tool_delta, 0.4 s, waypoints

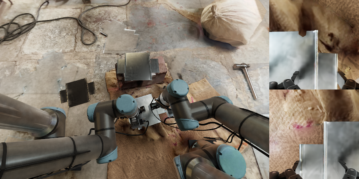R 137 742 187, -10 100 1, -95 -9 -29, 78. L -11 745 141, 7 100 7, -95 9 -29, 78. Camera 780, -1 93 38, 100 1 0

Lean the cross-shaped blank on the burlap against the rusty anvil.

R477519469500464502499 L467507463503465510499
